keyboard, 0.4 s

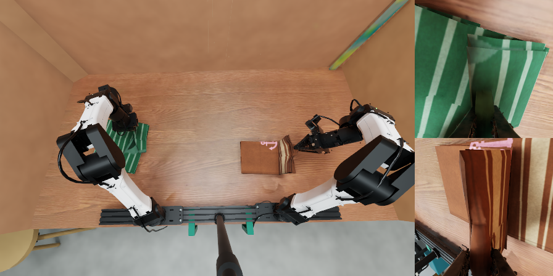R 355 657 188, -65 76 -5, 76 64 -8, 12. L -364 719 301, 0 100 -2, 97 0 24, 11. Camera 782, -1 94 34, 100 2 0

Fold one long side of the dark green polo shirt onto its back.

R> d15 f23 s1 k1 j4 x12 L> x11
